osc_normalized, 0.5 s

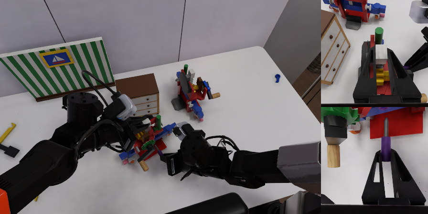R 247 -37 55, 49 55 -67, 25 -83 -50, 11. L 315 0 169, 27 -83 -49, -95 -31 0, 14. Camera 58 25 663, 51 -13 -85, -26 -97 0

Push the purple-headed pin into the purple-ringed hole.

[0.050, 0.024, 0.030, -0.001, 0.024, 0.035, 1.00, 0.000, 0.000, 0.000, 0.000, 0.000, 0.000, 1.00]
